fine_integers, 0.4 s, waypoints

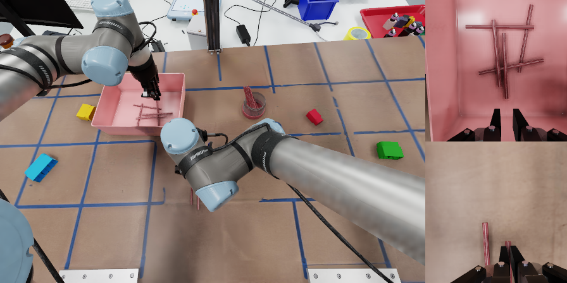R 400 66 33, 0 0 -100, 0 -100 0, 5. L 660 203 142, 0 0 -100, 100 -7 0, 15. Camera 221 -17 704, 41 4 -91, -2 -100 -5
39982,6631,3259,31370,4,-23,544,66028,20294,14243,22923,21467,9,1507

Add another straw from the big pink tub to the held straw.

39931,7612,2630,31379,-8,0,321,67430,20753,14018,22351,22061,8,1540
